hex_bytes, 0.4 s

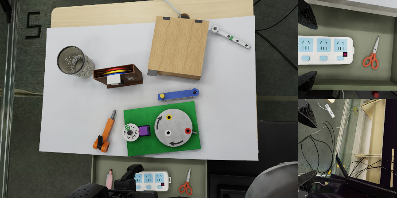R 560 670 323, -20 57 80, 97 0 24, 92. L -172 909 -215, 26 97 1, 4 0 -100, 90. Camera 865, -17 98 10, 99 17 0

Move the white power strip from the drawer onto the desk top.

8008008008008008000007EE7FF899800800800070
